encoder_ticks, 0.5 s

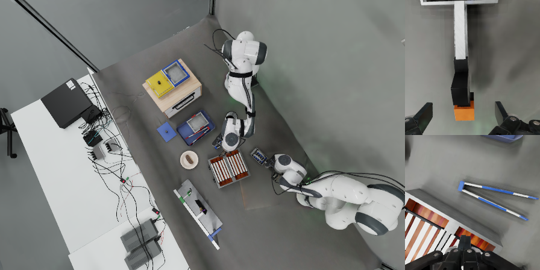R joints 26 11 24 -124 -2 136 119, 350 -76 165, -5 8 -100, -91 -41 1, 0. L joints -41 -4 -31 -161 0 137 4, 92 271 49, -10 34 -94, -96 -28 0, 83. Camera 563 -58 1479, -8 -15 -99, -86 50 0
2344,2172,2315,638,2027,3598,3406,0,1585,2006,1700,219,2049,3610,2090,83

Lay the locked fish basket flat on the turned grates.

2307,2147,2281,665,2005,3520,3364,40,1582,2004,1698,230,2040,3677,2092,84
